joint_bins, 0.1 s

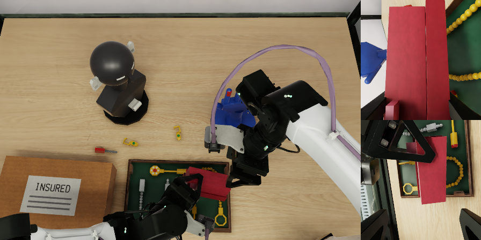R joints 27 90 76 -79 -27 -53, 198 -120 169, -24 38 -89, 94 -13 -31, 70. L joints -74 92 30 29 -29 73, 181 -42 86, 67 -58 -47, -34 32 -88, 47. Camera 6 -1 871, 40 -1 -92, -1 -100 1

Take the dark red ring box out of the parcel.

128 128 128 128 128 128 194 128 128 128 128 129 129 101
